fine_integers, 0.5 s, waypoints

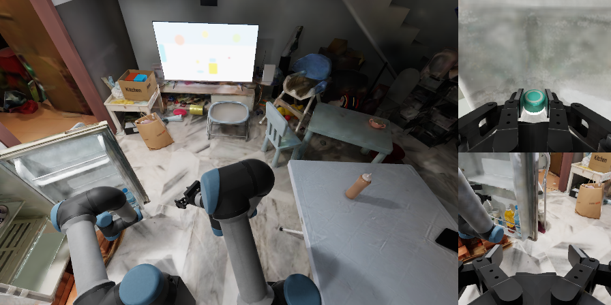R 435 245 757, 43 74 -51, 87 -50 0, 85. L 443 908 517, 40 84 -37, 90 -43 -1, 27. Camera -115 -9 1678, 69 2 -72, 5 -100 3
43463,24473,75732,-20525,-11863,-11684,8492,44298,90850,51653,-18573,-11616,-12521,2702

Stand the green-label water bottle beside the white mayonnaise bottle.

43465,24474,75757,-20512,-11874,-11667,8500,44443,90795,51055,-18562,-11578,-12589,33
